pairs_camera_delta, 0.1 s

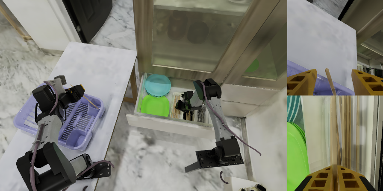R 263 86 1285, -30 10 95, 90 37 25, 3. L -325 -35 820, 27 -54 79, 87 -21 -44, 50. Camera 860, -2 -47 -88

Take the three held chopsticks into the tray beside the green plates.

R: position x=+1 y=-10 z=+8 rotation rx=+1.2 ry=+6.0 rz=-3.2 grip=-3 | L: position x=+8 y=+4 z=+5 rotation rx=+0.4 ry=+0.5 rz=-0.5 grip=-1
